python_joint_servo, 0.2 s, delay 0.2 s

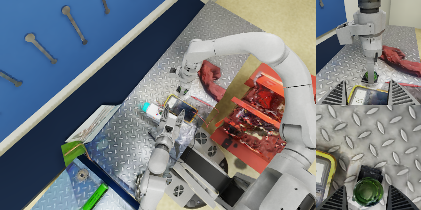R joints 43 -35 -141 -84 130 -57 -12, 495 -258 44, 0 -1 -100, 42 -91 1, 69. L joints 54 47 23 -144 -57 61 -8, 426 -88 204, 37 -79 -50, -91 -42 -1, 70. Camera 306 162 1164, 20 -21 -96, -73 -68 0
right.servo_j([0.751, -0.618, -2.465, -1.470, 2.271, -0.996, -0.206])
right.gripper.move(0.069)
left.servo_j([0.945, 0.825, 0.400, -2.508, -0.992, 1.056, -0.141])
left.gripper.move(0.070)

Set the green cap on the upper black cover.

right.servo_j([0.821, -0.625, -2.464, -1.485, 2.300, -1.048, -0.210])
left.servo_j([0.942, 0.830, 0.403, -2.507, -0.999, 1.051, -0.136])
left.gripper.move(0.072)
